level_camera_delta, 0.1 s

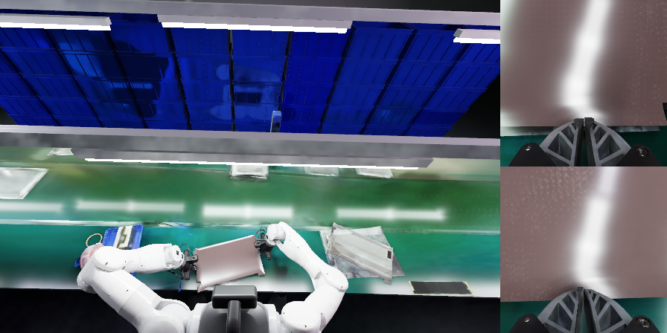R 89 1229 461, -35 93 -8, -22 0 98, 0. L -269 1234 375, 35 93 8, 23 0 -97, 0. Camera 1259, 2 73 68, 100 -3 0

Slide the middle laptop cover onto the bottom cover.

R491498500500498502500 L501498499500500499500
